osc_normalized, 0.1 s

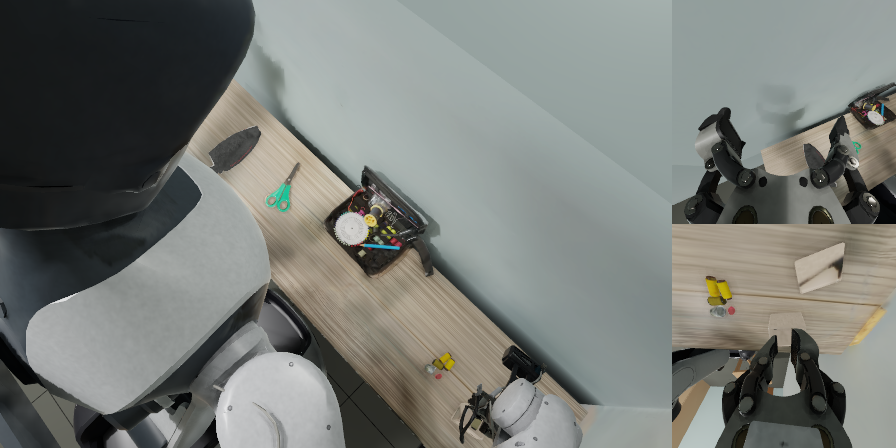R 237 -500 75, 0 -1 -100, 11 -99 1, 18. L 353 448 356, 90 -37 -25, -38 -92 -1, 121. Camera 66 -265 994, 24 25 -94, 72 -69 0

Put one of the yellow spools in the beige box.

[0.051, 0.113, -0.033, 0.000, 0.000, 0.000, 0.72, 0.000, 0.000, 0.000, 0.000, 0.000, 0.000, -1.00]
